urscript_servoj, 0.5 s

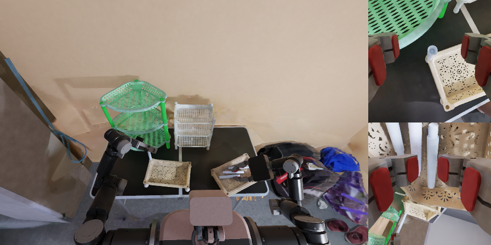R joints -63 76 -94 113 54 -113 -67, 428 -289 82, 18 55 -81, -96 -7 -26, 30. L joints -150 -83 119 -92 -36 112 -15, 574 311 211, 41 -22 -89, -48 -88 0, 106. Camera -77 74 1200, 67 -1 -75, -2 -100 0
servoj([-1.1011, 1.3322, -1.6343, 1.9638, 0.9343, -1.9762, -1.1743]) # right
rq_move(183) # right
servoj([-2.6133, -1.4557, 2.0782, -1.6135, -0.6239, 1.9516, -0.2641]) # left
rq_move(1) # left

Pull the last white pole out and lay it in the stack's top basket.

servoj([-0.9906, 1.3342, -1.6444, 1.9973, 1.0023, -2.0663, -1.0614]) # right
rq_move(156) # right
rq_move(2) # left
